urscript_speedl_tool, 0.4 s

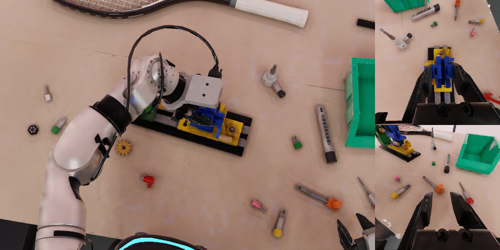R 302 879 67, -25 50 83, 95 -3 30, 35. L 48 842 264, 67 71 -20, -29 1 -96, 33. Camera 936, 0 96 28, 100 0 0

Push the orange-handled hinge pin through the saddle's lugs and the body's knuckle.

speedl(in_tool([-0.006, -0.002, 0.015, 0.00, 0.00, 0.00]), a=5) # right
rq_move(145) # right
speedl(in_tool([0.000, 0.000, 0.000, 0.00, 0.00, 0.00]), a=5) # left
rq_move(255) # left
